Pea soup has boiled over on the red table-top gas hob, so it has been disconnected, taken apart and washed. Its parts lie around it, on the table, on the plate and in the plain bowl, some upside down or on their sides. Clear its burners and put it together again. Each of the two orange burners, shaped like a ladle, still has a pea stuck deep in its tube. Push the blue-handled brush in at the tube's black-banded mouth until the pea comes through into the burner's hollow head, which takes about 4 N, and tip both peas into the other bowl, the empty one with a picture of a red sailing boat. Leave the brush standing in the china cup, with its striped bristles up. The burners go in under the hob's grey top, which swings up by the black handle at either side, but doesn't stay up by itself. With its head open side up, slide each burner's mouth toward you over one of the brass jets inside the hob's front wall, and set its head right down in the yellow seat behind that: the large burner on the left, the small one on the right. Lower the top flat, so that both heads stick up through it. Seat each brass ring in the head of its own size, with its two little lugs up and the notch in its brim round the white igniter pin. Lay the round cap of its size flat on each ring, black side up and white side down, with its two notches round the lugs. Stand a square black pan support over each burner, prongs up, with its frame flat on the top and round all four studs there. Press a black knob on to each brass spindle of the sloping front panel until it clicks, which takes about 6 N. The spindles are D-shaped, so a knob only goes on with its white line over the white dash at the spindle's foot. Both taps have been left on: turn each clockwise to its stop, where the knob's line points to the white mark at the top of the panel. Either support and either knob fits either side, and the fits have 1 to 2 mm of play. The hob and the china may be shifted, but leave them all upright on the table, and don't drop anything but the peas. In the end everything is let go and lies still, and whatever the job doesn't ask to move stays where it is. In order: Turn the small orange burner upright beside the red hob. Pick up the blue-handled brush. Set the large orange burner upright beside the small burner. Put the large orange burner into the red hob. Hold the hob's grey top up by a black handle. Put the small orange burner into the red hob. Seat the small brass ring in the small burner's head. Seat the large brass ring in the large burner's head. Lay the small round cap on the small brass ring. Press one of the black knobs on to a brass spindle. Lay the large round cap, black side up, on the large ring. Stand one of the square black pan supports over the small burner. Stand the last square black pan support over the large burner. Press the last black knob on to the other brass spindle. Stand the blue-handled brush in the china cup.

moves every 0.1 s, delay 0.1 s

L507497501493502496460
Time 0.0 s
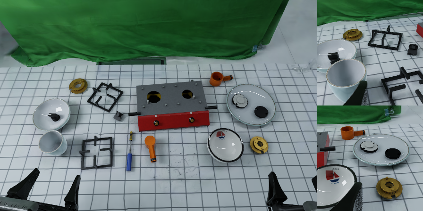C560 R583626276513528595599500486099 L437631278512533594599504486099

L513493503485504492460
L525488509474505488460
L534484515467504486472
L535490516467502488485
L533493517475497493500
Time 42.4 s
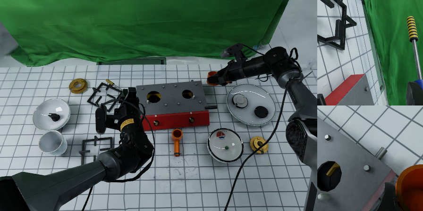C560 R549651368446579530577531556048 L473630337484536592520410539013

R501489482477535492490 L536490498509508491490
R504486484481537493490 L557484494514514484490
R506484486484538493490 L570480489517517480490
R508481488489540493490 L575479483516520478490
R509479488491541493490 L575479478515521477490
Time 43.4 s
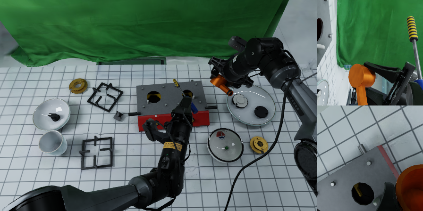C560 R554636354493595532580524445048 L525620322541503591481402511013

R511470495510536501490 L562486450501525477490
R510475498510528501490 L556488455500524479490
R509479499509521501490 L550490461499523481490
R507487501506511499490 L532495487499515487490
R506493502504505498490 L517498509499508492490
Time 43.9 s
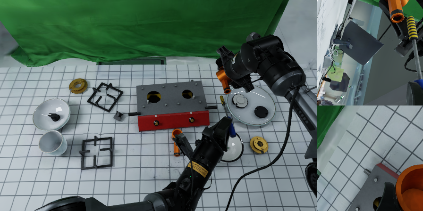C560 R556626351506591541552532421048 L548618306567490574462410521013

R505496503503501498490 L506498513500503496490
R504497502502499498490 L500499510
R504497502502499498490 L499499503
R504497503502499498490 L501498499
R503497502502499498490 L501498499
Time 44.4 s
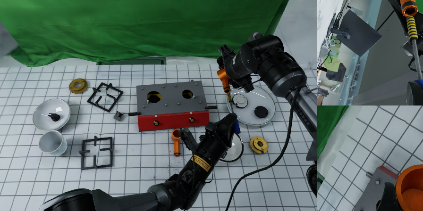C560 R557626351507591542551533420048 L549618310568488572461411522013

R503498502 L501498499
R502499501
hold
hold
hold
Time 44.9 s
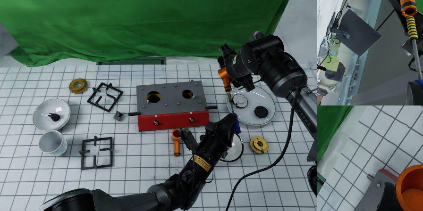C560 R557626352507590543552534421048 L549618310568487572460411522013

L501501506
L502502513
L501503518
L499504521
L499504515
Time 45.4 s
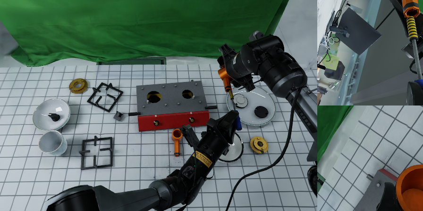C560 R557625352508590544552534422048 L551618313569487571460411522013

L498503510
R498502497 L496503508
R497502496 L496503508
R497502497 L496503508
R497502497 L496504508
R497502497 L496503507
R497501497 L496503507
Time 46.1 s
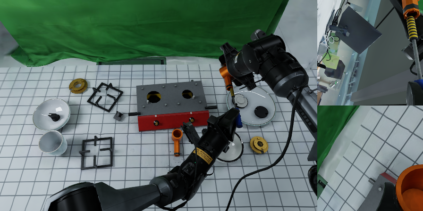C560 R558625353508589545552535422048 L551618314569486571460411522013

R497501498 L496503506
R498501497 L496503506
R498501497 L496503505
R498501497 L496503505
R498502497 L496503505
R498502497 L496503505
R498501497 L496503505
R498501497 L496503505
R498502497 L496503505
R498502497 L496503505
R498501497 L496503505
R498502497 L496501498500500501490
R498502497 L496500492500501501490
R498501497 L495500487499502502490
R499501498 L495499483499502502490
L497499485
R503499503 L500498487
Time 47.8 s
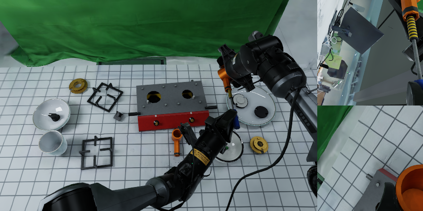C560 R557626350508591541552531421048 L549618313570489571462410523013

R504497506 L500496489
R504496507503500499490 L501495489
R503496507 L502496490
R503497506 L502497493
R502497505 L501498496
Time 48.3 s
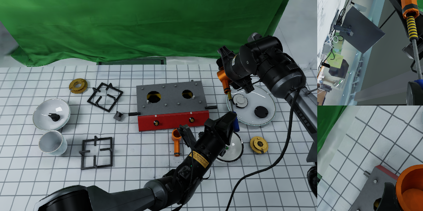C560 R556626350507591542552532421048 L549618311571489570462411524013

R502498504
R502499502
R502500501
hold
hold
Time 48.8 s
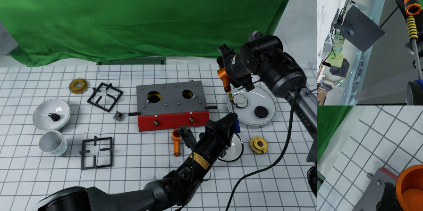C560 R557625351508590543552533422048 L549617311571489570462410524013

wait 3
L499501505
L498500509500499499490
L499501513
L501502514500498499490
L503503515501498498490
L504504515
L503503511
L502501507
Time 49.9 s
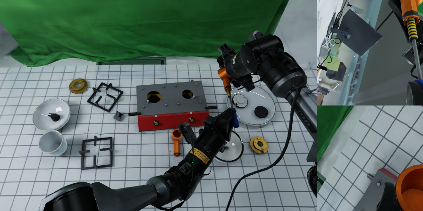C560 R557625351508590543552533422048 L549618315569488572461411522013

L502500505
L502500504
L502500504
L502500503
L502500502
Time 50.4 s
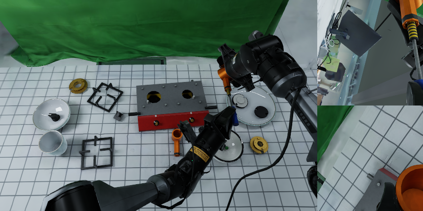C560 R557625351508590543552533422048 L549618316569487572460411522013

L501501501
hold
hold
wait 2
L501501508
L502502516
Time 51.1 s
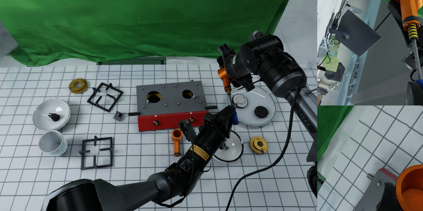C560 R557625351508590543552533422048 L550618317569487571460411522013

L502503522
L502504524
L502504522
R498501499 L500504523
R498501499 L500503515
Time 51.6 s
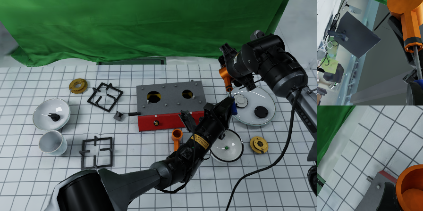C560 R558625352508590544552533421048 L551620326569486571460411522013

R499501499 L500501507
L500500502
hold
hold
hold
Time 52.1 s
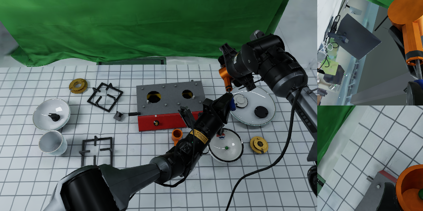C560 R558625352508590543552533421048 L550620328569487571460411522013

hold
hold
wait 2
L499497487
L499495474
L497493463
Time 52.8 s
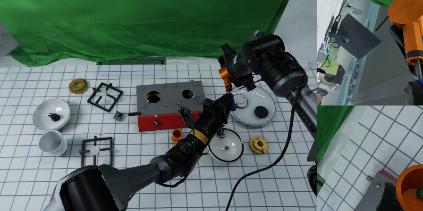C560 R558625352508590543552533421048 L550620326569487571461411523013

L496492456
L496493459
L496494463
L495496477
L496498488
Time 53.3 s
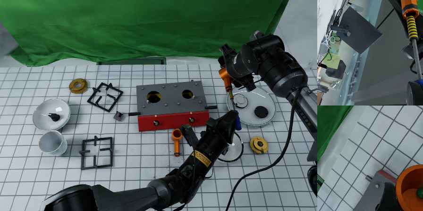C560 R558625351508590543552533421048 L550617310570487571460411523013

L496499496
L496500498
L496500498
L496499498
L498499498
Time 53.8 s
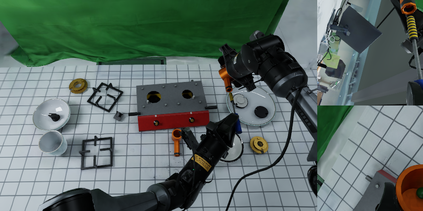C560 R558625351508590543552533421048 L550617310569487571460411522013

L499499498
hold
hold
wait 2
L491503500502496507490
L482506499504494515490
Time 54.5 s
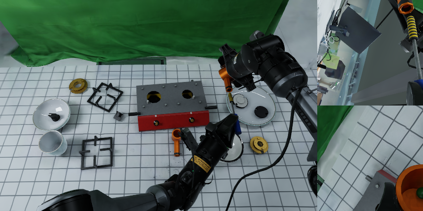C560 R558625351508590543552533421048 L549617309569487572462410521013

L469510498506491526490
L459514497507489533490
R492505486498499502490 L454518496508490538490
R485511472496498503490 L452520496507491540490
R479516452494497504490 L451523495506493542490
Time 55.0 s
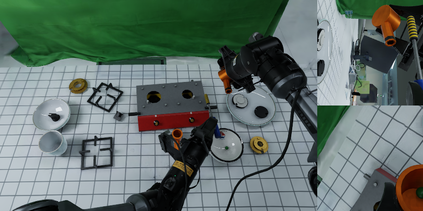C560 R556628348507591540553531421048 L531620308559506580501400507013

R477517441494497505490 L450525495505494543490
R480519435494498505490 L450527495504496543490
R484521433493498505490 L450529495502497543490
R490523432493499505490 L449531495500499543490
R493524432493499504490 L447533495499500543490
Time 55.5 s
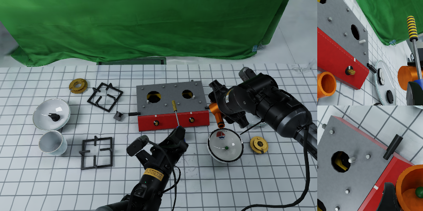C560 R548638320500595530556525421048 L510629305543532585557418501013

R497521440493501507490 L446536495497502542490
R500519449493503510490 L446538494495502542490
R501511470492508519490 L446541493492503542490
R501505488491513527490 L445542492490504541490
R500500500491516533490 L449540492488505537490
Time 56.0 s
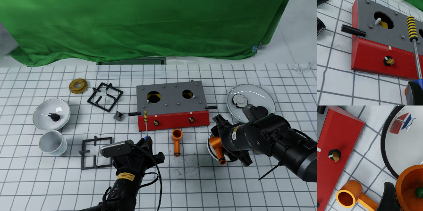C560 R548646301484597519545524414048 L486643302519555581594465502013

R499498503492517536490 L452537493488505533490
R500498504494517537490 L464530493489504525490
R500498504495516538490 L472524493491503518490
R500498502496516539490 L485515496494502509490
R499496501497516541490 L494509497496501504490
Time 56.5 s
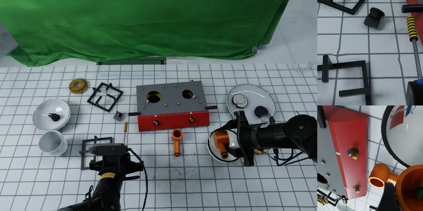C560 R548646303444579523505531405048 L471653300501568573600500498013

R499494501501515540490 L499505498
R500492501504515538490 L500505499
R500491501505512532490 L500504499
R499491501504510527490 L500504500
R498491501503505517490 L501503499
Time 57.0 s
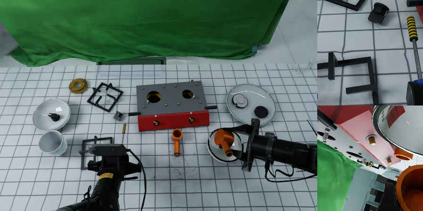C560 R548646304421548539471527408048 L471654300501569572600501498013

R497492500502502510490 L500503500
R497493499501500506490 L501502500
R497494498501500506490
R497495497500500505490
R497495497500500505490
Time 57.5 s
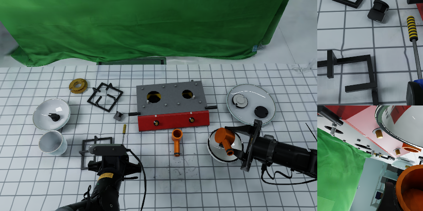C560 R548646304420542542467527409048 L471655299501570572600501498013

R498496498500500504490
R498497499
hold
hold
hold
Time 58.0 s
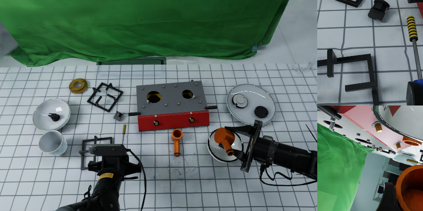C560 R547644304418540542466526410048 L471655299501570572600501498013

hold
L500514501
L500529501
L500532500
L498528500
L498514501
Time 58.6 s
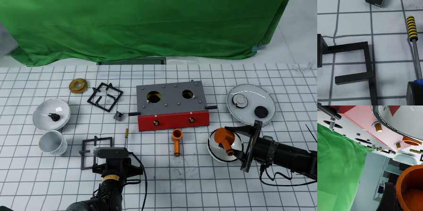C560 R547644304418540542466526410048 L471665299501571570600501498013

L497505501
L496501500
L496501500
L495501500
L496501499
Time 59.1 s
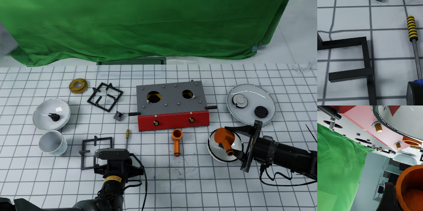C560 R547644304418540542466526410048 L472666300502570572600500498013

L496501499
L497501499
L497501499
L498501499
hold
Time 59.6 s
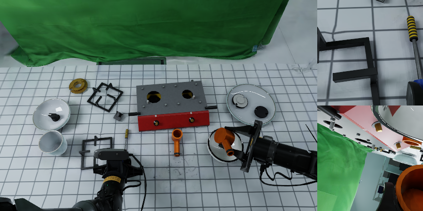C560 R547644304418540542466526410048 L471666300501569572600501498013

L500501500500500500521
L500500500500500500521
L501499499500500500515
L503497500
L502487493
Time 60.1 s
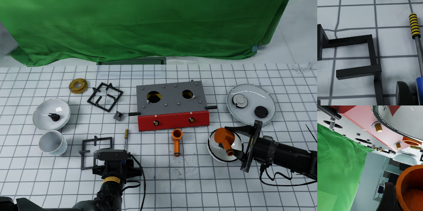C560 R547644304418540542466526410048 L470667299500570572600502498033

L502478486
L502473481
L501474480
L501482487
L500490494
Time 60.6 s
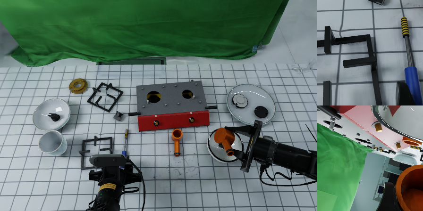C560 R547644304418540542466526410048 L470658293500570571600501499033

L501494498
L502495500
L503495500
L503495500
L502496501
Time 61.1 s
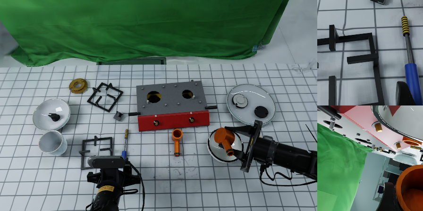C560 R547644304418540542466526410048 L470658293500570572600501498033

L502497501
L502498501
L501499501
L502499501
hold
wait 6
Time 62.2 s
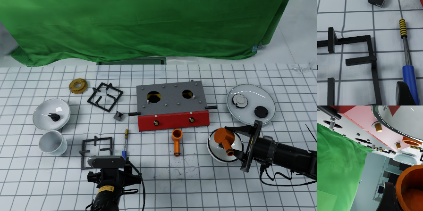C560 R547644304418540542466526410048 L471657293501569572600501498033

R494501499505497493490 L501497504498496492500
R488501499509493486490 L502494508497492483500
R481500498516490476490 L502489514494487472500
R477497499521488469490 L503486517492485465500
R475496500525486466490 L505483520491484461500
R476496502526486466490 L506482520490483460500
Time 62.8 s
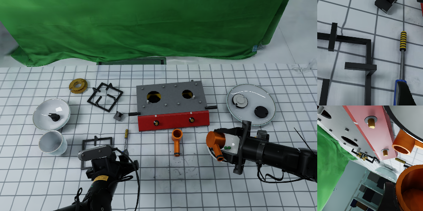C560 R540645302426556538493550414048 L470652299513572569592466519033

R475494504527486466490 L506481521489483461500
R474493505528486467490 L504481522487483461500
R473493506528486467490 L504482524484483462500
R472494507528485467490 L505484525482483463500
R471495507528485467490 L505486526478484466500
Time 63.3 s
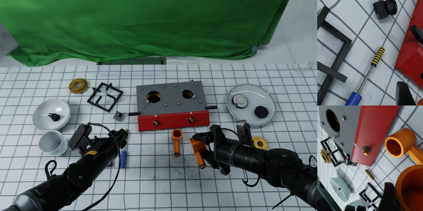C560 R527646301446572544541568439048 L471644310534570563552430550033

R470495507528486467490 L503489526475484467500
R470500507527487465490 L502495526469484470500
R470503508527488465490 L502498526465486474500
R470504507527489464490 L502501525461487479500
R470503507527490464490 L501503523459488483500
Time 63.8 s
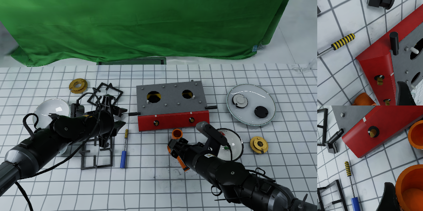C560 R513648301469575558581553475048 L473639324551573545507444582033

R470502507527491463490 L497513517460488490500
R471501507527493463490 L493523512462490496500
R476504505524495465490 L493532504474493499500
R480506503521496468490 L495536498485497500500
R488514503515499478490 L496526495493499501500
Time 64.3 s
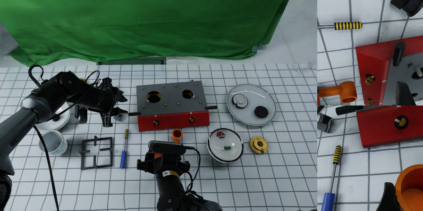C560 R499653300494565576600509500048 L472646330553582520491481598033

R494520504511500487490 L498515496496500500500
R499519505507501495490 L499508496
R498513507506501499490 L499506496
R497501507506501501490 L499506495
R498500505504500500490 L499506496
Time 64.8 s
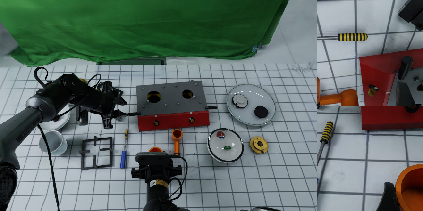C560 R498661300501559580600498500048 L472649330553582519491483598033

R499500504 L499505496
R499500503 L500504496
R499500503 L499502497
R499500503
R500500503
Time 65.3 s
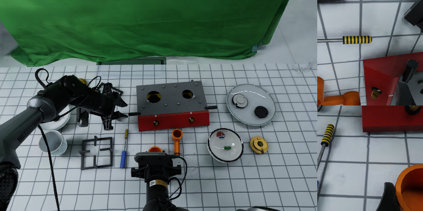C560 R498661301501558581600498501048 L472650329553583518491484598033

hold
hold
hold
R500500500500500500518
R500500500500500500518
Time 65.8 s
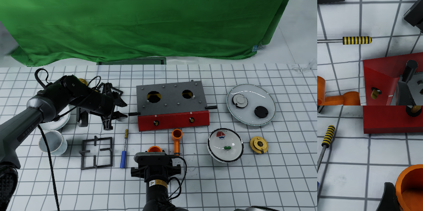C560 R498661301501558582600498501050 L472650329553583518491484598033

R500499499500500500515
R499495499
R500486492
R501478484
R502472479
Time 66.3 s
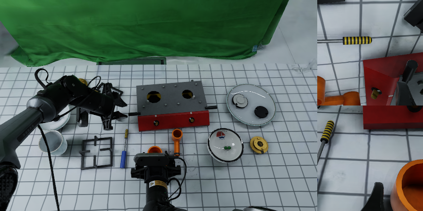C560 R497661299500559581600498501065 L472650329553583518491484598033

R504470478
R506478486
R506486494
R505492498
R505493500
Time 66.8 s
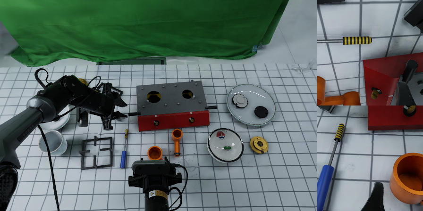C560 R497655294500558581600498501065 L472650329553583518491484598033

R504493500
R504493500
R503494500
R502497499
hold
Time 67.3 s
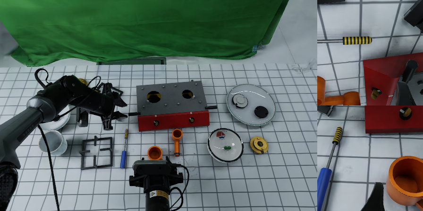C560 R498653294501558582600498501065 L472650329553583518491484598033

hold
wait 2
R501494501501493502500
R503488502503485503500
R503484501503476505500
R502482500502470507500
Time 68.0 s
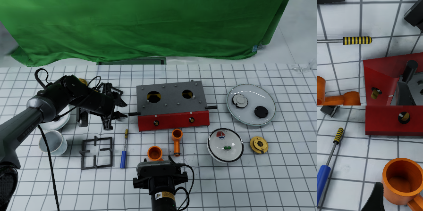C560 R500650293490555583599499513065 L472650329553583518491484598033

R502485498499468506500
R502489495497469504500
R503497493495471500500
R505503491495473497500
R507510491494475492500
